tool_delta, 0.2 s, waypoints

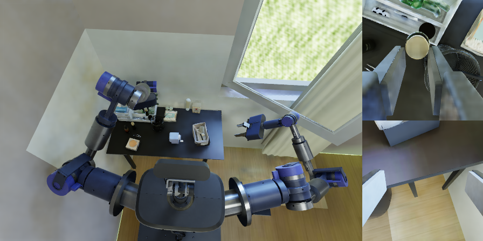R 366 1137 588, -62 76 21, 33 0 94, 65. L -228 1120 730, -4 98 17, 95 -2 30, 18. Camera 1301, 0 86 50, 100 0 0

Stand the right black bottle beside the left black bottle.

R500500500500499500501 L469457541499499505487
